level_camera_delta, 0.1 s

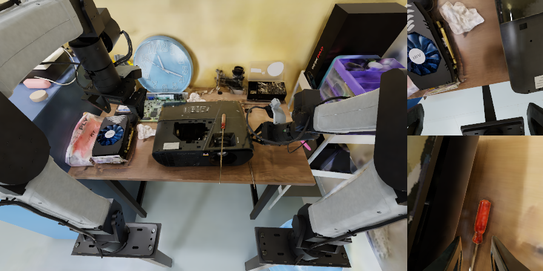R 168 494 387, -55 72 42, 83 49 26, 29. L -225 340 364, 0 100 5, 97 1 -24, 98. Camera 548, -2 78 63, 100 2 0

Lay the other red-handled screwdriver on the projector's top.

R493523506495501500501 L500500500500500500501
